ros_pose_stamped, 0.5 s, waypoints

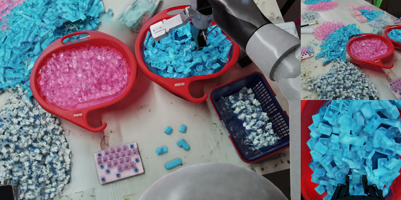R 569 -195 102, 0 0 -100, 100 5 0, 27. L 248 435 269, 74 -30 -60, -36 -93 2, 69. Camera 130 48 1072, 28 -6 -96, -22 -98 0
right_pose: {position: {x: 0.5690, y: -0.1953, z: 0.1019}, orientation: {x: -0.690, y: -0.724, z: 0.000, w: 0.000}}
right_gripper: {position: 0.0266}
left_pose: {position: {x: 0.2478, y: 0.4354, z: 0.2686}, orientation: {x: 0.879, y: -0.160, z: 0.440, w: 0.091}}
left_gripper: {position: 0.0694}

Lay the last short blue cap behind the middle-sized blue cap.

right_pose: {position: {x: 0.5699, y: -0.1952, z: 0.0985}, orientation: {x: -0.690, y: -0.724, z: 0.000, w: 0.000}}
right_gripper: {position: 0.0166}
